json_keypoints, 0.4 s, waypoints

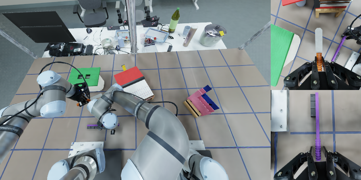R 242 173 16, 0 18 -98, 100 0 0, 44. L 398 349 179, 0 0 -100, -91 -41 0, 21. Camera 181 -34 810, 42 3 -91, -2 -100 -5
{"right": {"points": [241.7, 151.4, 134.5, 210.1, 172.4, 16.3, 273.9, 172.6, 16.4]}, "left": {"points": [398.3, 349.2, 299.3, 379.8, 340.2, 179.3, 416.8, 357.0, 179.3]}}

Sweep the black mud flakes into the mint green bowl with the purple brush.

{"right": {"points": [241.3, 151.1, 134.3, 231.5, 170.9, 15.9, 251.5, 170.9, 15.9]}, "left": {"points": [398.4, 349.2, 299.4, 389.2, 344.5, 179.4, 407.5, 352.8, 179.3]}}
